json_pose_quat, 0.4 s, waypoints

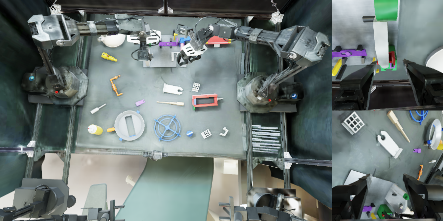R 95 -93 119, -31 48 -82, -49 65 58, 60. L 234 85 66, 23 1 -97, -6 100 -1, 50. Camera -291 -28 1016, 18 0 -98, 4 -100 0
{"right": {"position": [0.095, -0.093, 0.119], "rotation": [0.077, 0.298, -0.905, -0.293], "gripper": 0.060}, "left": {"position": [0.234, 0.085, 0.066], "rotation": [0.118, -0.029, 0.993, 0.000], "gripper": 0.050}}

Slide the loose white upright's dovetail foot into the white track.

{"right": {"position": [0.047, -0.081, 0.075], "rotation": [-0.096, 0.435, -0.855, -0.267]}, "left": {"position": [0.148, 0.051, 0.153], "rotation": [-0.019, -0.155, 0.986, -0.057]}}
